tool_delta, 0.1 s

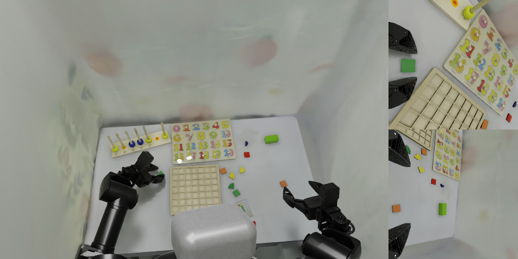R 366 1043 364, -20 57 80, 97 2 23, 92. L -176 1254 495, 48 76 43, 67 0 -74, 40. Camera 1287, -1 87 50, 100 1 0

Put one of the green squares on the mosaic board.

L499500501500500500500
